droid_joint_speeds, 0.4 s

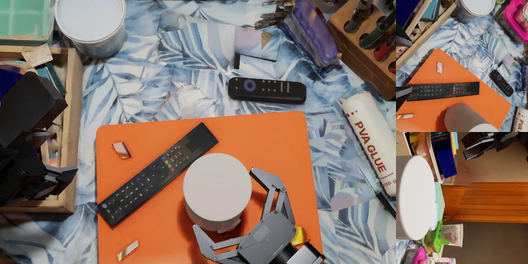R joints 37 -20 20 -114 -1 -22 13, 268 -31 165, 75 66 0, 66 -75 0, 107. L joints -55 74 -50 -139 107 72 25, 309 180 250, 26 -34 -90, -80 -60 0, 52. Camera 140 1 998, 25 -1 -97, -5 -100 0

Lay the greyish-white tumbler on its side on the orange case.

[-0.11, -0.05, 0.10, 0.02, -0.02, 0.06, -0.09, 0.00, 0.00, 0.00, 0.00, 0.00, 0.00, 0.00, 0.00, 0.50]
